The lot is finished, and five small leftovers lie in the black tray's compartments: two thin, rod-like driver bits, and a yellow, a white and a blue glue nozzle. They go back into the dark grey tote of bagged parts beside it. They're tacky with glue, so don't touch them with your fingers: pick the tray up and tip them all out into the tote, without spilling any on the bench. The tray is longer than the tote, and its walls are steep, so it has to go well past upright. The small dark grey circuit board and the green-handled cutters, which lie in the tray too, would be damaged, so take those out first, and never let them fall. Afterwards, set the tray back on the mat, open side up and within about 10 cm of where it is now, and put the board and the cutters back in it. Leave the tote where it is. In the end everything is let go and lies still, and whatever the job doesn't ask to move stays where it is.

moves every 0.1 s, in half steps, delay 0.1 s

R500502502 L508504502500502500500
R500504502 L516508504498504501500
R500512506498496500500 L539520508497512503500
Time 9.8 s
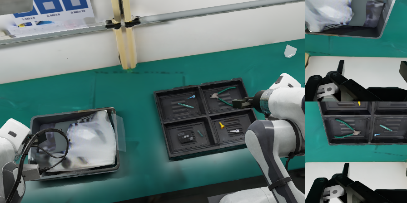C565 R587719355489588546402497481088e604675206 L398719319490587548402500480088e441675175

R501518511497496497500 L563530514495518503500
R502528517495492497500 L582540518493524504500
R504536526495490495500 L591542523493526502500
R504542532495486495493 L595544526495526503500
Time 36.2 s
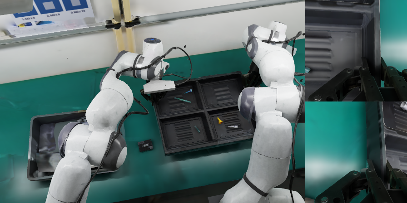C565 R617795401476578441411459482020e599692339 L504797387504593462402497481022e456701307

R408438479500512502490 L408426506502510500490
R406444479501512504490 L406430503502510500490
R402452478503514505490 L403436501504510501490
R400458479505514505490 L401442500506510501490
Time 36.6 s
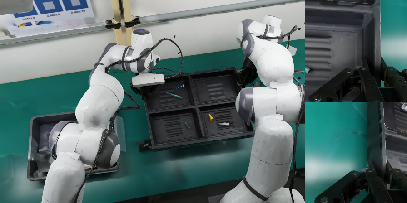C565 R606785400476578442410460483020e595684334 L493788390504593463401497483022e452695306

R398464481507514504490 L399448502508510502490
R395468482509514504490 L397452501510510502490
R395472484511514505490 L396458503514512501490
R396476486514516503490 L398462503514512501490
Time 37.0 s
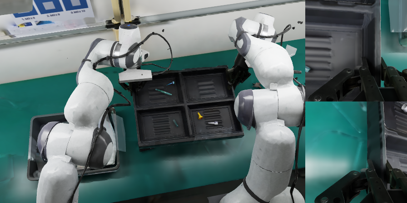C565 R593779398474579445410459484020e591677329 L480781392502594465401497486022e447689304

R396476486514516503490 L398464503516512502490
R396476486516516504490 L399464502516512502490
R396476486516516504490 L399464502516512502490
R396476486516516504490 L399464502516510500490
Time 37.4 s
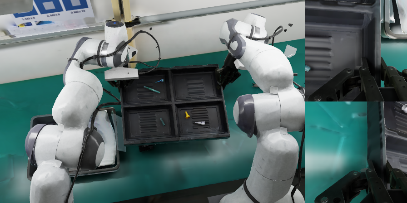C565 R579775396472582450410460484020e587670322 L466777394500596471401497489022e442682300

R396474488516516504490 L399464502516510500490
R396474488516516504490 L399464502516510500490
R396474488516516504490 L399462502516512500490
R397474491516516504490 L401462502518512502490
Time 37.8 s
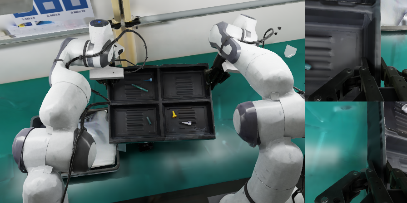C565 R565771394470585457409460484020e585664314 L452773396499597477400497492022e437676296

R399472491517516504490 L401460502518512500490
R399470491519516505490 L403458502520512501490
R401468492519516505490 L403456501520512501490
R401466492521516505490 L403454499522510501490
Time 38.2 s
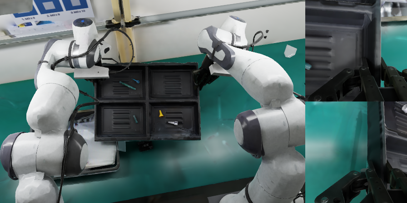C565 R551767392469588464409461484020e583659307 L438768398498599484400497495022e433671292

R401464492521514505490 L403454499522510501490
R403462492521514505490 L406452497525510500490
R403460492524514504490 L406452497525512500490
R403458492524514504490 L406450495527512500490
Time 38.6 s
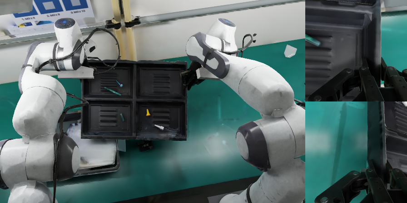C565 R538763390468591473409463483020e582655300 L425763399498600493400498497022e429666287

R403456490526514504490 L407450493527512500490
R405454491528516505490 L409448492527510500490
R409452492528514505490 L411448492529510499490
R411450492530514503490 L414450491530510497490
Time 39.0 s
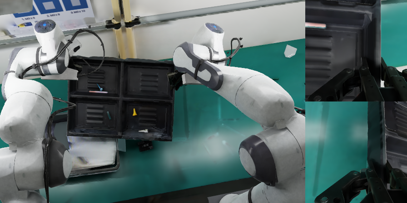C565 R524758387467593484408465482020e581653292 L411757401497600505400497500022e426662281

R413446495530514503490 L414450489532510496490
R413444495533514502490 L416450489532510496490
R415444493533514502490 L417448487534510496490
R415442493534512502490 L419446488534510496490
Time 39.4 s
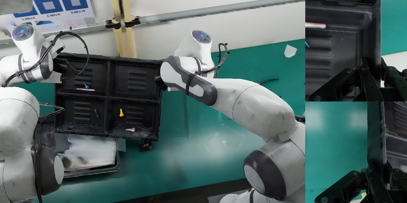C565 R509752384467594499408467480020e582650285 L397750401499598519400498503022e423658274

R417442494534512502490 L417444487534508496490
R415442495534512502490 L417444487536508497490
R415442495536512503490 L415442487536508497490
R413444495536510503490 L413442486535508499490
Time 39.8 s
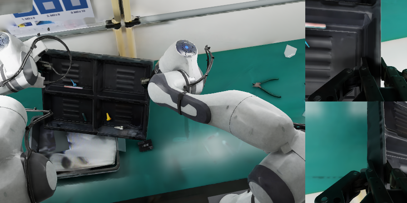C565 R498747381469594512407471479020e582649280 L386744400501595531400499506022e421656269

R411446494536510503490 L411440486535508499490
R412448497534510504490 L413440486535508500490
R434456502528508505490 L435452488529506501490
R441460504525506506490 L441454487526506502490
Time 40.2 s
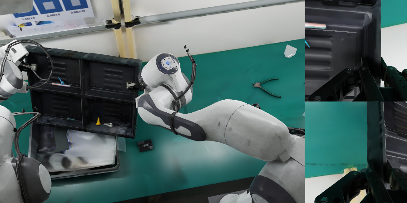C565 R486742378471592526405477478020e581649277 L375738400505590544400501509022e419654265

R446462509523506506490 L447456491524504504490
R446464509523506508490 L447456491524504504490
R451466508519506507490 L451460490521504505490
R454468509516504508490 L453462488519504505490
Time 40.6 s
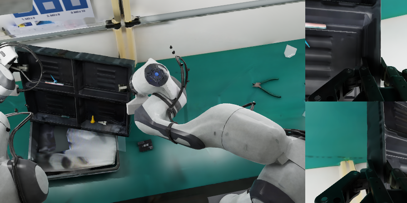C565 R480739376472590534405479478020e580649276 L369735399507586551401502510022e418654264

R458470512515504508490 L455464489519502505490
R459470515515502508490 L457464491517502506490
R457472514515502508490 L457464491517500506490
R457472514513502507490 L457464491517500506490
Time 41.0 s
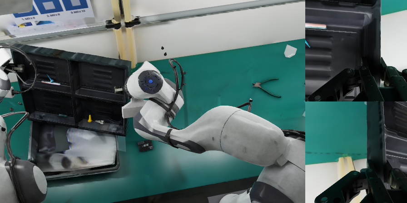C565 R477738375473588539404481478020e580649276 L366734399508584554401502512021e418653263

R457474514513502507490 L455464491517500506490
R457474514513502507490 L454464493517500506490
R461478517510502509490 L459468492515500508490
R465480518508500508490 L463470493513500507490
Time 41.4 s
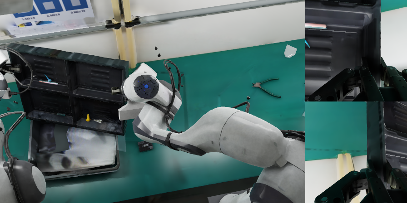C565 R475736374474587542404482478020e579649276 L364732399509582557401503512021e417653263

R468482519506500510490 L467472494512500509490
R470484521506500510490 L467472494512500509490
R470484519506500510490 L467472494512500509490
R470484519506500510490 L467472494512498509490
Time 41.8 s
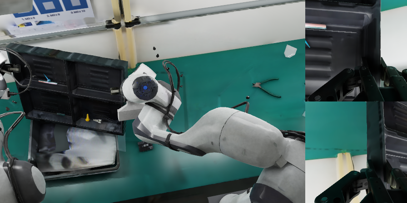C565 R474736374474586543404482478020e579649276 L364732399509581558401502513021e417653262

R473488518504500507490 L471476493510498509490
R480494516 L479484495507498506490
R487500511 L488494497
R495502505
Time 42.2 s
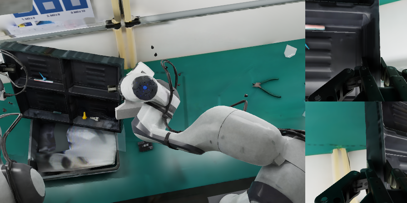C565 R471734376471584545405479477020e579649277 L360728398506579561401499512021e417653261

R500504502 L503502503
L505502503
L507502504
L507502504
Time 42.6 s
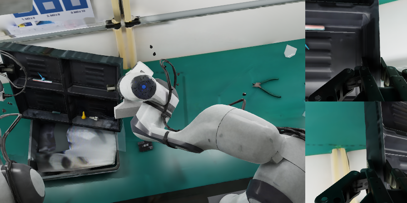C565 R470734377470584545405479477019e578650278 L359728397505579562401498511021e417653260

L507502504
L507502504
L507502504
L507502504
L505502503
L505502503
L505502503
L503502503
L503502503
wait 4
R498494491504498499490 L501494494504502499490
R496490483509498498490 L500490485509502498490
R493482463519498497490 L495480462519500497490
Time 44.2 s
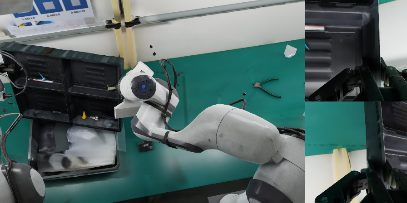C565 R471735377471584546405480478019e578650277 L360728398506578562401498512021e417652260

R492474442530498497490 L493472436528500495490
R493470422538498497490 L492468407536498495490
R495470406540498496490 L495464387539496493490
R498472399542496496490 L497468378541496494490
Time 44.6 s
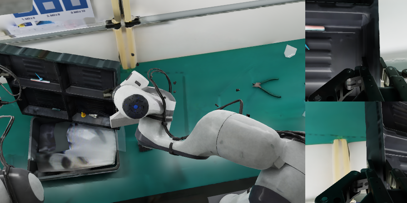C565 R468732372474577558404486476019e579649274 L357726393509567574401499514021e418651256

R501474397542496496490 L500472376541496494490
R502480400542496496490 L501478379541498492490
R502484400543496494490 L501484381541498492490
R502486402543498494490 L500486385541500492490
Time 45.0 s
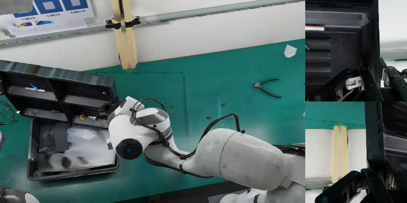C565 R466730359476563574404495473019e581648267 L355723378510549586401499512021e422648244

R501488403543498494490 L501484387543500492490
R501490403545496495490 L501484389543500492490
R501492405545496493490 L501484389545500495490
R501498405545496493490 L503488389547500495490
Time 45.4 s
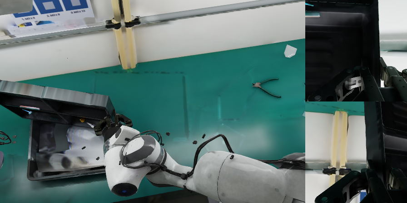C565 R464729345478546586404503473019e581648261 L352724363512530595401501512021e423648235

R500502407543498492490 L502490391547500495490
R499514411543498492490 L501496395547498493490
R497528415540498489490 L498498399547498493490
R494540426535498490490 L498502411543496494490
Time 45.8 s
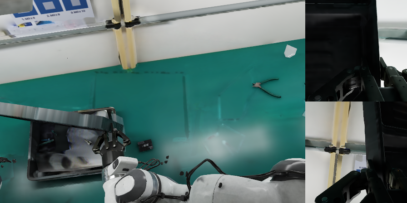C565 R463727332479524595404512475019e579649258 L351725348513509599401501513021e422648230

R491550436530498489490 L495508422538498495490
R491552452523500491490 L494512441532498496490
R493552461517500490490 L495512453528500495490
R494548474511500490490 L498506468522500495490
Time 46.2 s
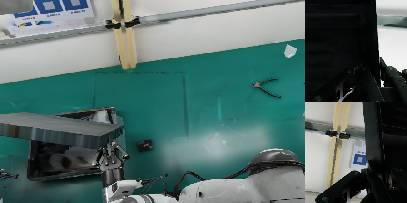C565 R463729322478507597404518477018e572650264 L350727337512492599401501512021e418648232

R495540480506500491490 L500500477517498496490
R496530493500500492490 L500488490511498497490
R498522500496500493490 L502478499507498498490
R501512513487500495490 L507466514498498500490
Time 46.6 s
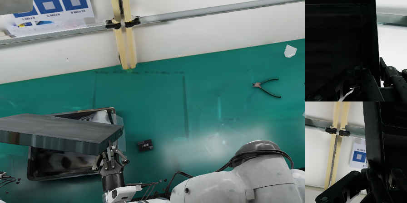C565 R462732320478503598404519478018e567651269 L350731334512487598401501513021e414649236

R502506525481500495490 L507458529492498500490
R508496543470500497490 L514450551481500501490
R515482555466500498490 L522438567475500500490
R522472561462498497490 L528432579471500499490
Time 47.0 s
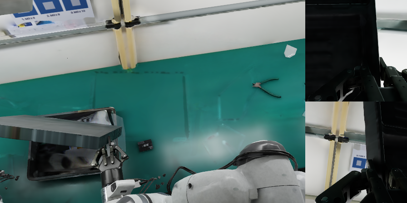C565 R461733325479511597404516477018e569651268 L349731338512496599401499512021e417649234

R523466564459498498490 L531430584469500499490
R523470564459496498490 L532438586467500500490
R522480561457496500490 L530448586465500500490
R518492558454494501490 L526460587463502501490
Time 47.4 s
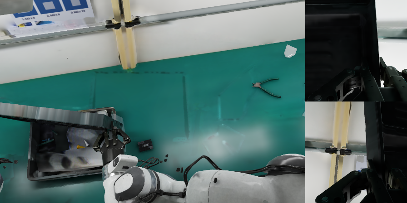C565 R464728337479529594403509476018e578649260 L351725351511514598401499511021e423648230

R513498557454494501490 L522468586461502501490
R510502558454494501490 L519472589461500501490
R507504562454492503490 L516478593461500501490
R505504563452492502490 L513486596459500500490
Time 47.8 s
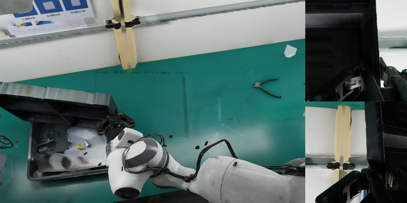C565 R467727349479546586403502475017e582648259 L355722363510533594401498512021e425648232

R502504566453492505490 L512494600459500500490
R500506568453492505490 L508500601458498502490
R495512569453492507490 L503504602458496504490
R489520567453490507490 L498510598458496504490
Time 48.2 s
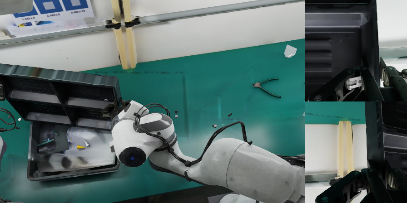C565 R471727359478563574403494477017e583648262 L359722376511552585401499514020e424648240

R484524564457490508490 L492514589462494505490
R479524552465490508490 L485512575470494505490
R475526541471490507490 L483512562474492504490
R474524531475490508490 L481510551479492503490
